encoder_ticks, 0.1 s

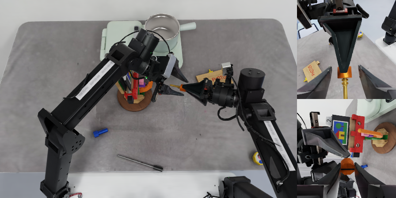R joints 1 67 54 -18 -62 50, 306 -141 259, 38 88 -29, 5 -34 -94, 22. L joints -40 123 127 -58 54 61, 311 -125 262, -24 -84 -49, -91 36 -18, 41. Camera -12 -12 873, 42 -1 -91, -1 -100 0
2062,2815,2664,1842,1341,2615,22,1596,3452,3496,1382,2661,2738,41

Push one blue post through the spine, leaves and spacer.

2061,2815,2666,1843,1337,2615,0,1599,3451,3498,1377,2658,2741,42
